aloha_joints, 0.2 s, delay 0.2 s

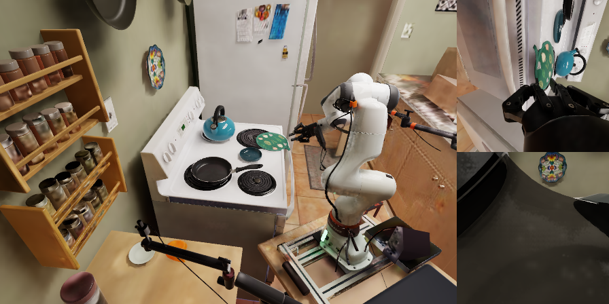R joints -38 22 4 -117 70 111 -48, 581 -157 41, 49 73 -48, 25 41 88, 35. Camera -442 732 847, 74 -34 -58, -41 -91 0
[-0.668, 0.379, 0.066, -2.048, 1.219, 1.944, -0.840, 0.39]

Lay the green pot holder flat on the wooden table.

[-0.700, 0.404, 0.059, -2.035, 1.220, 1.877, -0.860, 0.38]
